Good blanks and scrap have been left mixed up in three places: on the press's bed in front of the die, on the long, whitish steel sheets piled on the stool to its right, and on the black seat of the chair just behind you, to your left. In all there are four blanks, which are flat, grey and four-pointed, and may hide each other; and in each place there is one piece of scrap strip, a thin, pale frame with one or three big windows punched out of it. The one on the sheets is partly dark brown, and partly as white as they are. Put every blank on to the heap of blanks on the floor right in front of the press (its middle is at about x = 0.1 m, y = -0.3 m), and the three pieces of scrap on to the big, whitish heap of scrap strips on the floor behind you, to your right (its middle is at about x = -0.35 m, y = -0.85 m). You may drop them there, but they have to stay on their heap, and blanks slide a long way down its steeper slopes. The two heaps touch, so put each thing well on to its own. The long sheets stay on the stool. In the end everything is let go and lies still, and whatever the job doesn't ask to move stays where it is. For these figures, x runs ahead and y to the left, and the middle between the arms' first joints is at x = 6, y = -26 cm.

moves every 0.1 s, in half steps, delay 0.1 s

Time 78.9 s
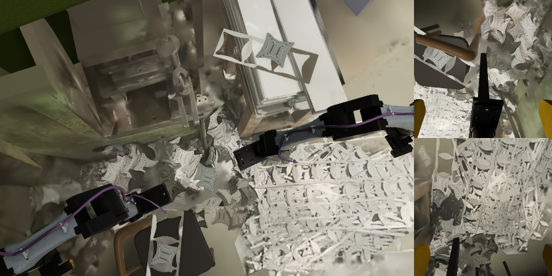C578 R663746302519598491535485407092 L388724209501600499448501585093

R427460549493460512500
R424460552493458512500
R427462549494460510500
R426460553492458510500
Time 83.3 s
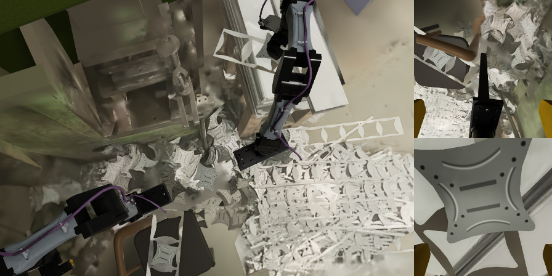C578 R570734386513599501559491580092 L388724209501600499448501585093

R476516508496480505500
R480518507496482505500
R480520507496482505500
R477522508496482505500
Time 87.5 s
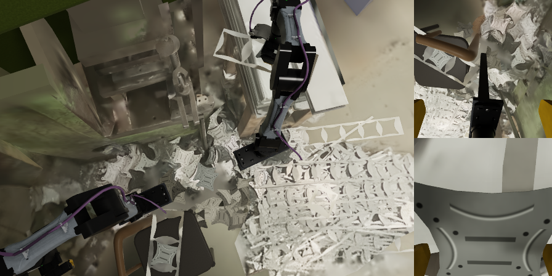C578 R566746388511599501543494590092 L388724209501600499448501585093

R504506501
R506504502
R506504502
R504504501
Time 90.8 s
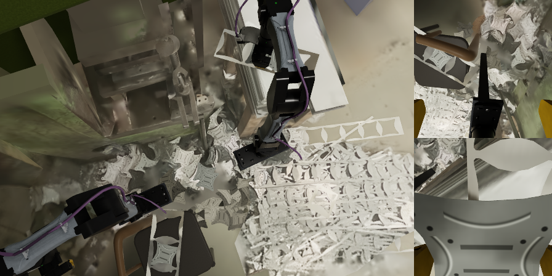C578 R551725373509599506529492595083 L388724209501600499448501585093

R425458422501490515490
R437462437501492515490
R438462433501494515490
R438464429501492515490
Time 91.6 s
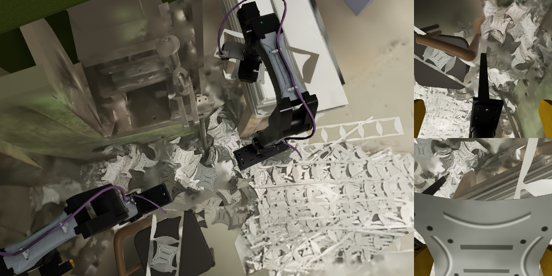C578 R535717356501600509517491598083 L388724209501600499448501585093

R436470411498488516490
R445472425498492516490
R452474425496492516490
R451476421495492518490
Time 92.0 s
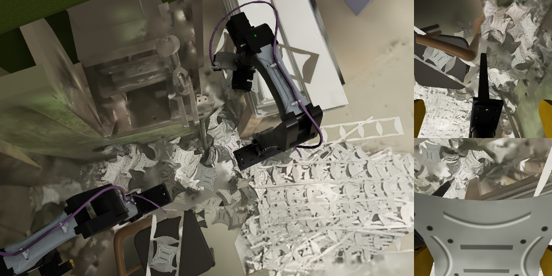C578 R528714347497599510510491599083 L388724209501600499448501585093

R444476407493488517490
R454476420496492516490
R458476419493492517490
R458480415492492516490
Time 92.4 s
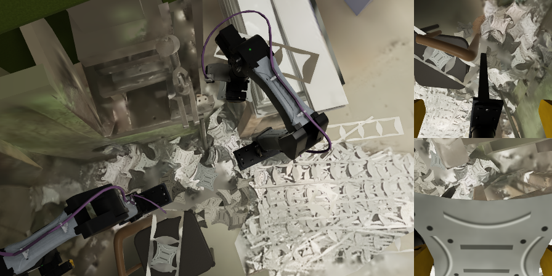C578 R521712337492599509502491600083 L388724209501600499448501585093

R451480404492486516490
R460480420492490514490
R465480420490492513490
R464482415489492513490
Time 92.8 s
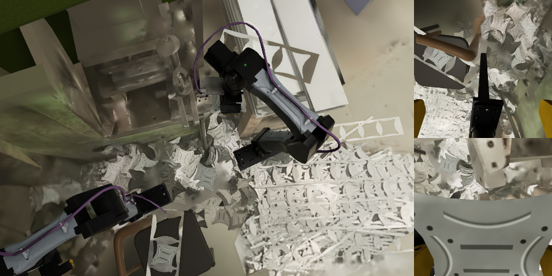C578 R515711327488599508493492599083 L388724209501600499448501585093

R458482402486486514490
R469482419489492513490
R474484419486492509490
R473484414484490509490
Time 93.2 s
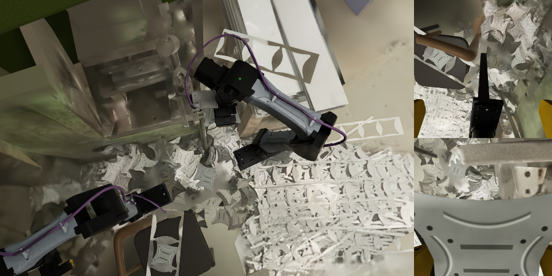C578 R509710315485599503484494599083 L388724209501600499448501585093

R466484401484484509490
R475484422484490507490
R475486422483490504490
R471490416483488500490
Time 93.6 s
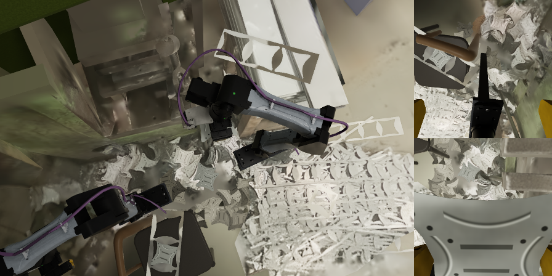C578 R505710305485599499474497597083 L388724209501600499448501585093

R463492402482482497490
R470488422485488501490
R471492426484490498490
R466498420485488494490
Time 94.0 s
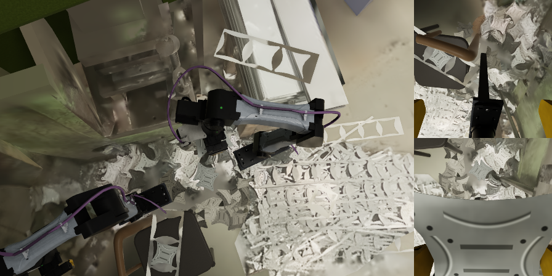C578 R502712294490599493464503593083 L388724209501600499448501585093

R459504407485480490490
R454518407484480485490
R453526417485482483490
R452528425487484484490
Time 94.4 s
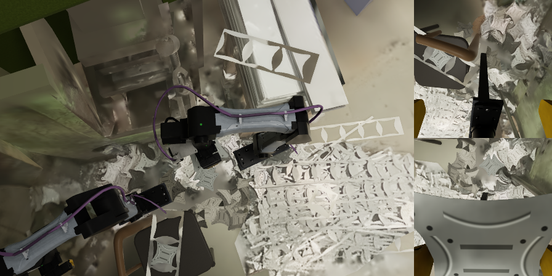C578 R497716282503599490454511588083 L388724209501600499448501585093

R447536439486484486490
R445544449485484488490
R444552457486484486490
R457532462488486493490
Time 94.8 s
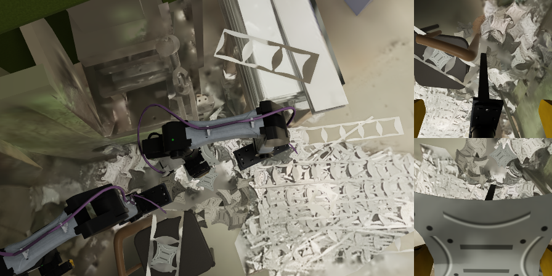C578 R490726277518598489450519585083 L388724209501600499448501585093

R458534475486486497490
R458538486486486497490
R452552496485486494490
R457542496487490495490
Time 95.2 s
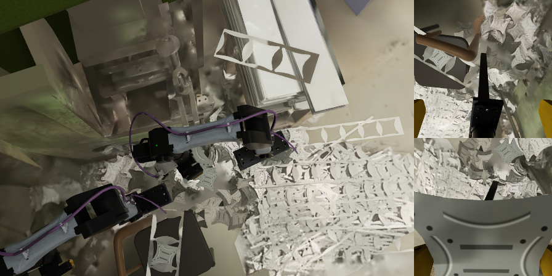C578 R486735276526596489447524581083 L388724209501600499448501585093

R460544504488492498490
R461544506487492501490
R458556514487492499490
R465546508487492499490
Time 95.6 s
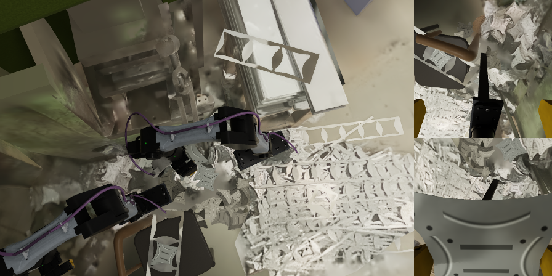C578 R481745280532594488445529579083 L388724209501600499448501585093

R467552507489492500490
R470556506489490502490
R469568509489490502490
R476556508491492501490
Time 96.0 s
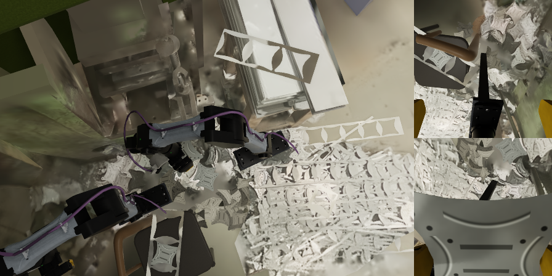C578 R478753283534593486444532577083 L388724209501600499448501585093

R481562504491492501490
R487568499493492502490
R489584500494490500490
R492568499494492498490
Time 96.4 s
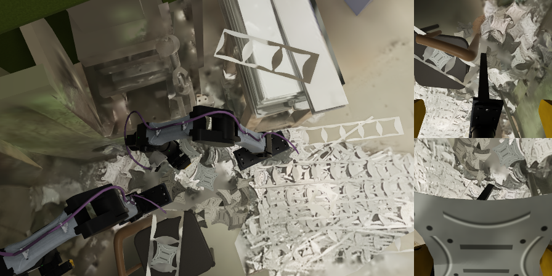C578 R475765286534593485441533574083 L388724209501600499448501585093

R491570496496492500490
R494572493497490503490
R497586490497490503490
R499570491497492501490
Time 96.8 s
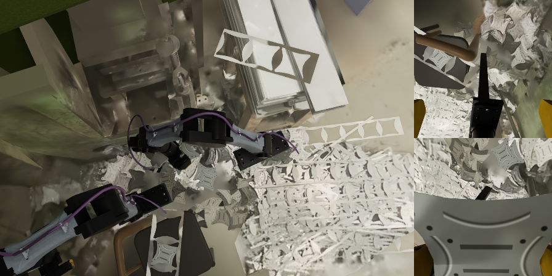C578 R475776287535593485439534571083 L388724209501600499448501585093

R499572487497490503490
R499574480498488506490
R503586475498486506490
R504570478499488504490
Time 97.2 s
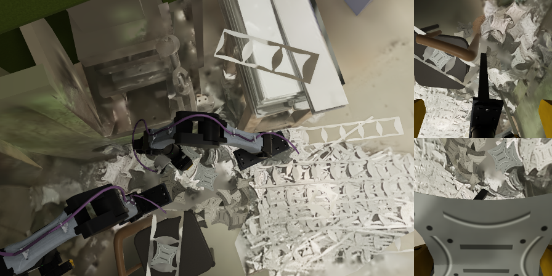C578 R475788287534593486437534570083 L388724209501600499448501585093

R505572472498488506490
R503574469499486508490
R510586468500486506490
R512570470499486504490
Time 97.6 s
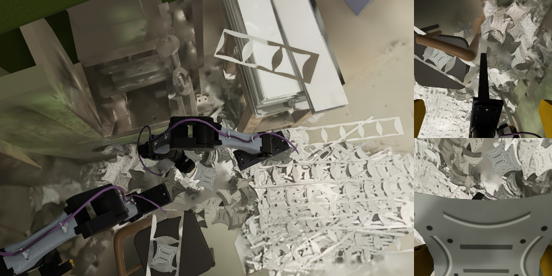C578 R477799285533594488433532567083 L388724209501600499448501585093

R512570470498486506490
R510570469498486510490
R517584466498486510490
R518568470500488506490
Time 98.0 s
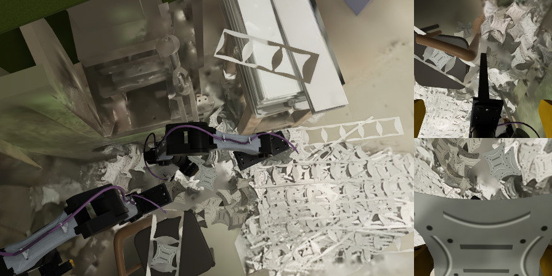C578 R480810282531595489429530563083 L388724209501600499448501585093

R516570470499486508490
R513572471498486510490
R519582467498484512490
R522568472497486507490
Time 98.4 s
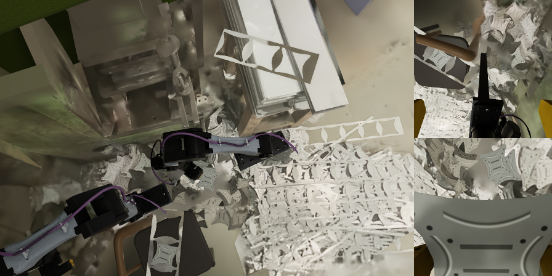C578 R484821279528596491425528560083 L388724209501600499448501585093

R521568474496484509490
R516572476497484514490
R520584476496482516490
R521568478496484511490
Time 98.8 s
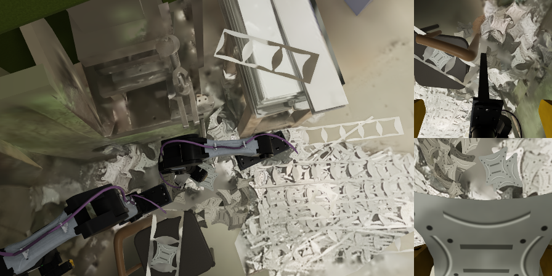C578 R488832277525597492420525555083 L388724209501600499448501585093

R515568482495482513490
R503572486493482517490
R505586487493480519490
R505570487494482515490
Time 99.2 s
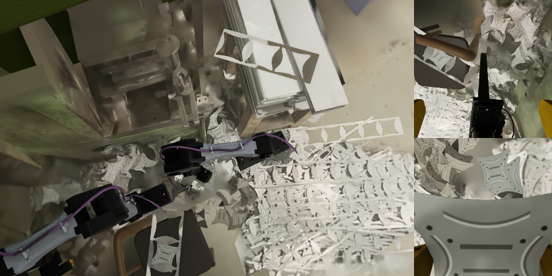C578 R493844277521597492416522549083 L388724209501600499448501585093

R492570493493480517490
R475572499494480521490
R470586506492478525490
R483566504495482519490
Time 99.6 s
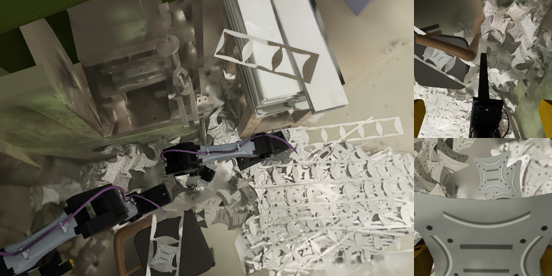C578 R495855278516598492411518542083 L388724209501600499448501585093

R487566512498482516490
R482570514502478518490
R474582518503476520490
R483564515502480516490
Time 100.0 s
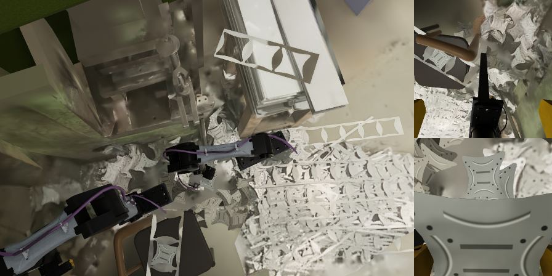C578 R495867280509599493407511534083 L388724209501600499448501585093

R494554510508480514490
R494548504510478513490
R491548501512478513490
R494542498513480511490
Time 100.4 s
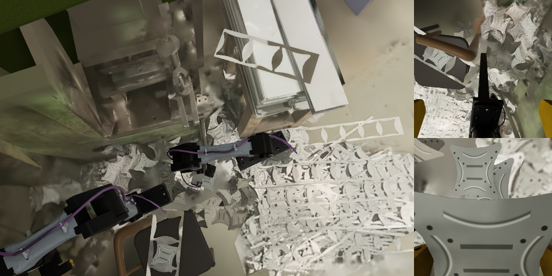C578 R495876284505600497404505527083 L388724209501600499448501585093

R498534495512482509490
R496524494508486507490
R495518492508488507490
R498516489508488507490
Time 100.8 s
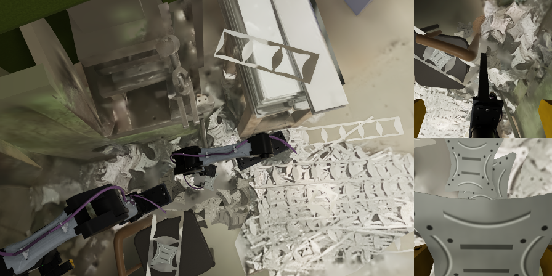C578 R496881285502600503402501521083 L388724209501600499448501585093

R499518485510486508490
R503520486510486508490
R505520487510488508490
R500516489508492507490
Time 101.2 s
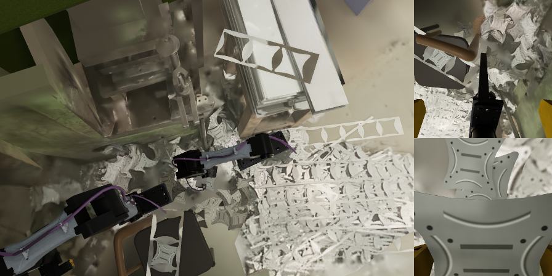C578 R497883284499600508401498515083 L388724209501600499448501585093

R495510492504494506490
R490506492502496505490
R488506491
R491506490
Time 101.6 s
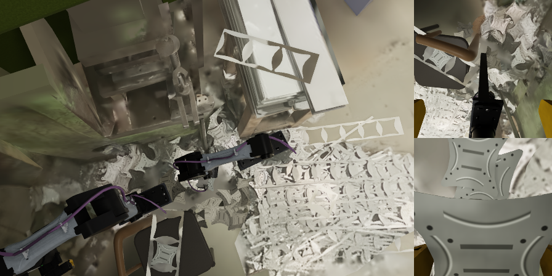C578 R498884284498599511401497513083 L388724209501600499448501585093

R491506490
R497504492
R502502494
R503502499
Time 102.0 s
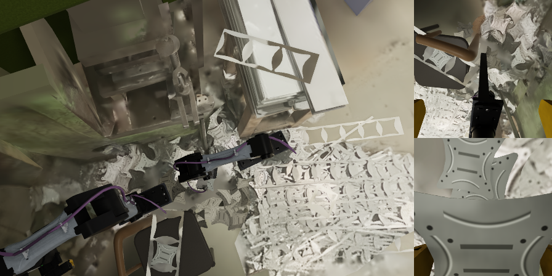C578 R497884283497599511401495511083 L388724209501600499448501585093

hold
hold
hold
hold
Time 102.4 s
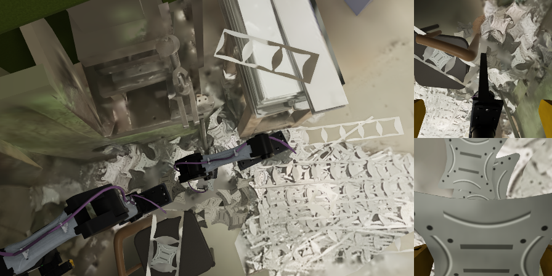C578 R497885283497599511401495511083 L388724209501600499448501585093

hold
R498498499500502500514
R498498499498502499510
R499496502498502499508
R501492503
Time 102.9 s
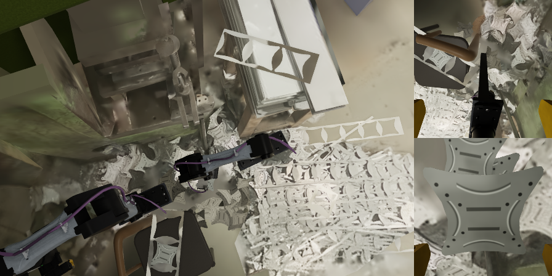C578 R497885283497599511401495511091 L388724209501600499448501585093

R505480508493502502500
R506468511490502503500
R518442515484504502500
R503420508477502508500
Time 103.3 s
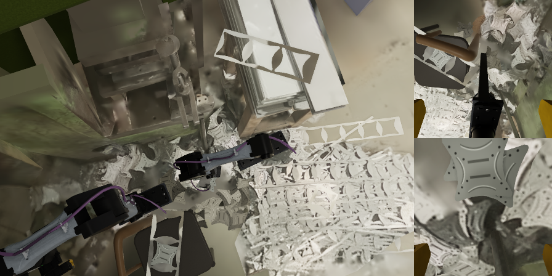C578 R503883286499599511401497514091 L388724209501600499448501585093

R501398486469500518500
R505388470465498525500
R523386457462496526500
R531388452462496526500
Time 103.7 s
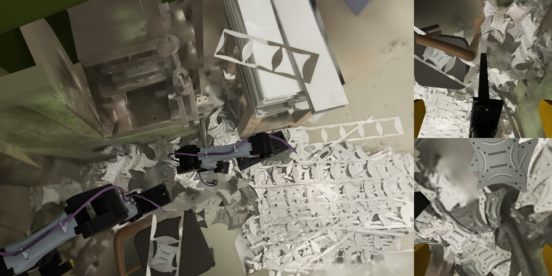C578 R513868288499600503402498517091 L388724209501600499448501585093

R502382441462496526500
R465372431462494526500
R410372418463496524500
R407410430468496522500
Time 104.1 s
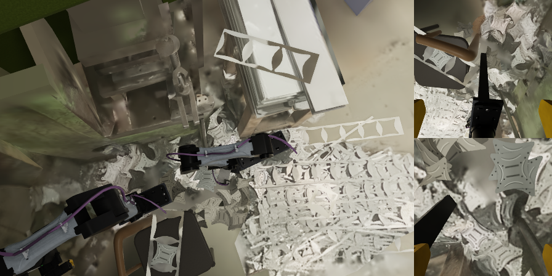C578 R522851283496599491401497516091 L388724209501600499448501585093

R410418429471498514500
R435424425474498501500
R442416411476494491500
R445434404476494489500
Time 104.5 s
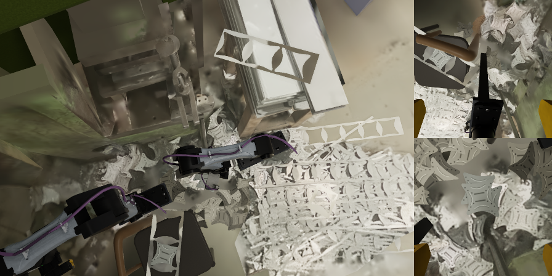C578 R505838273484597480402487515091 L388724209501600499448501585093

R459456407480496486500
R478478414483498483500
R499484442488500482500
R492486437486500486500
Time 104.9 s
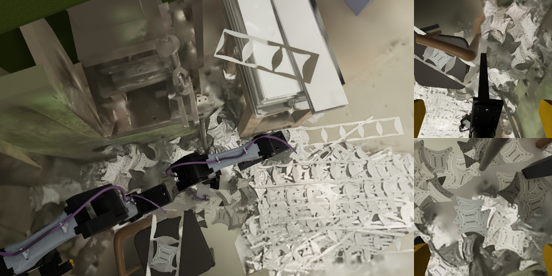C578 R495833260485595473401488512091 L388724209501600499448501585093

R480486426485498490500
R468488406484496492500
R472484423485496494500
R483486427486498492500
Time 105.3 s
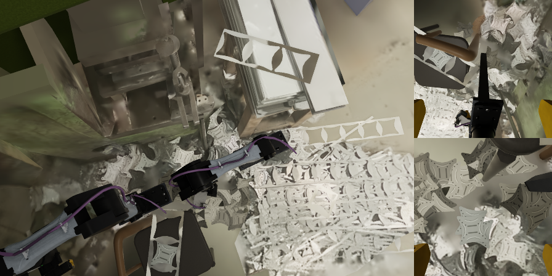C578 R493834252488595471401491512091 L388724209501600499448501585093

R488486425488498491500
R480488408486498492500
R483486423487498495500
R489488429488498491500
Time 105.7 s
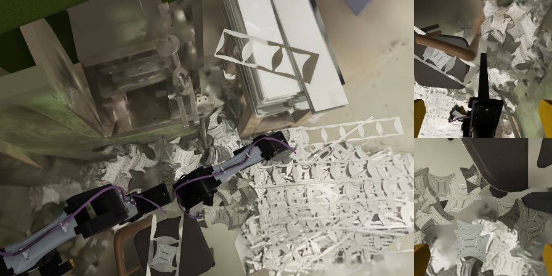C578 R487834239488594467401491510091 L388724209501600499448501585093

R496492432490498487500
R490492415489498489500
R497492430491496490500
R504498435492498488500
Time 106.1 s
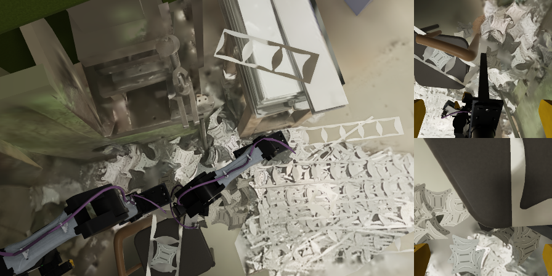C578 R482832228487592463401490510091 L388724209501600499448501585093

R503504437492498486500
R497506424492498486500
R502502439492496488500
R502500439492496486500
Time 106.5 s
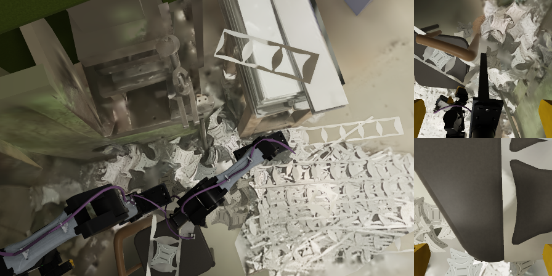C578 R479832219488591461401491510091 L388724209501600499448501585093

R500504438493496484500
R491506424492496486500
R502504441492496486500
R503504443493496484500
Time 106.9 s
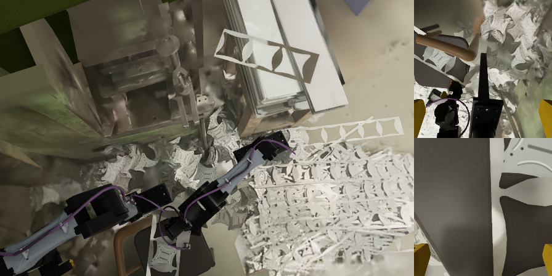C578 R474832206488590458401491509091 L388724209501600499448501585093

R502508449496496483500
R498510445495496485500
R501506449495496485500
R509506461495494485500
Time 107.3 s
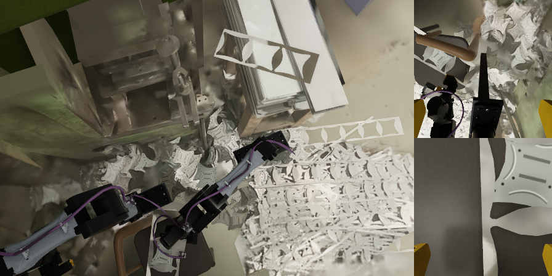C578 R471832198489589457401493509091 L388724209501600499448501585093

R512510470495494485500
R513514477497494486500
R512514479497496486500
R512512479497494486500
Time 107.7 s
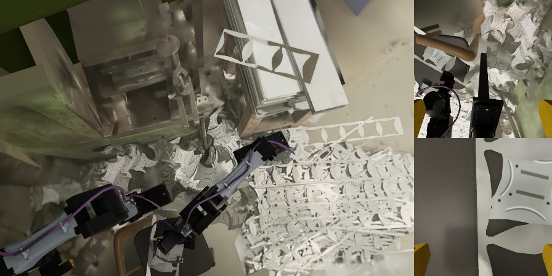C578 R468833193492589456400495509091 L388724209501600499448501585093

R513510477496494488500
R513508477494494487500
R513508477494494487500
R515508482496494488500
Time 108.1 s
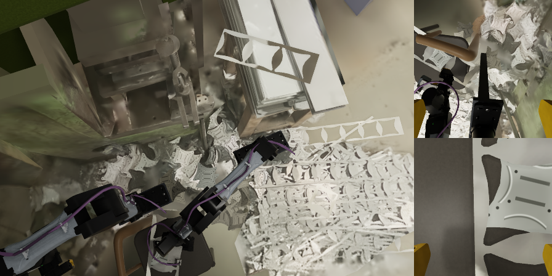C578 R467835191493589456400497508091 L388724209501600499448501585093

R518506488495496490500
R521504491495496490500
R519502490495496492500
R519502490495494492500
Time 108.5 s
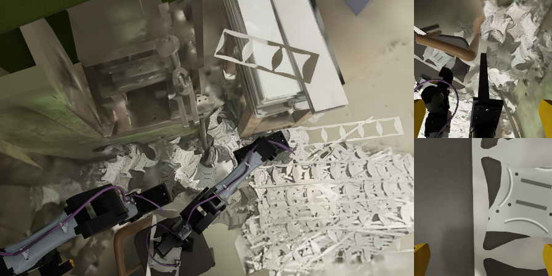C578 R467835190494590456400498508091 L388724209501600499448501585093

R518502492495494492500
R516502493497496492500
R509500493498496495500
R504498495
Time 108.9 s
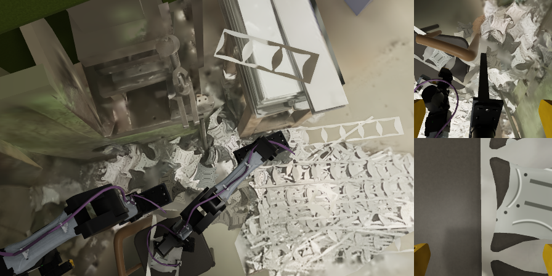C578 R469836189498589455400501507092 L388724209501600499448501585093

R500496496
hold
hold
hold
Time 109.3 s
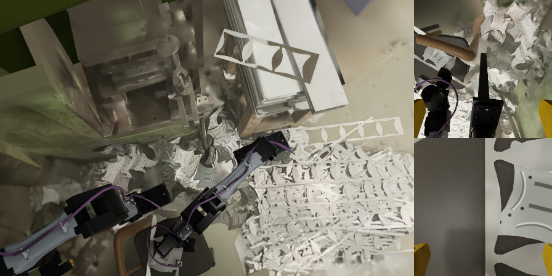C578 R470836189500589454400503506092 L388724209501600499448501585093

R496498500
R496498500
hold
R492512488500500504460
R486524475502500507460
R489524479502500507465
R498534493505502504485
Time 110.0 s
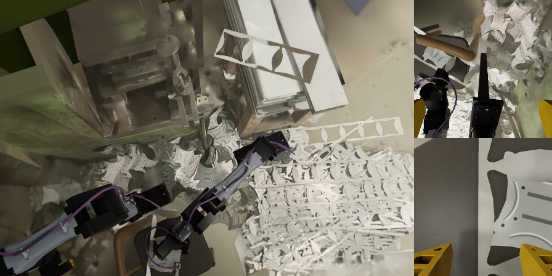C578 R467836185498588452400500505049 L388724209501600499448501585093

R502538505507502503493
R493538506507504503500
R493534508507504503500
R495528509506504502500
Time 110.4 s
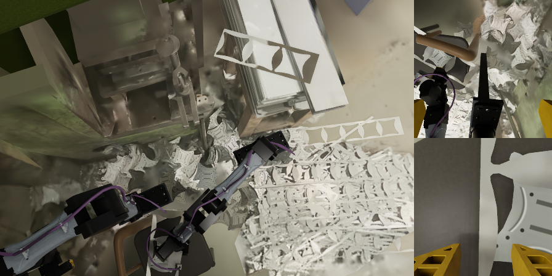C578 R468841184498588452400500504038 L388724209501600499448501585093

R495524509505504504500
R495524509505504504500
R495524509505504504500
R495522509505504504500
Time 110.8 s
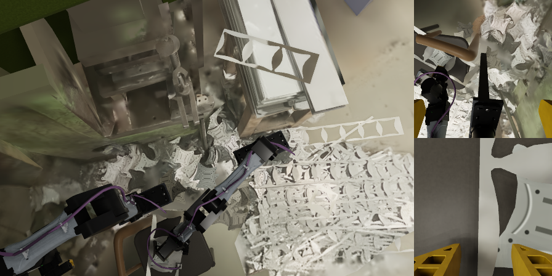C578 R468844184498588452400500504038 L388724209501600499448501585093

R495516509505504504500
R493512508505504504500
R495510509506504502500
R495510509506504502500
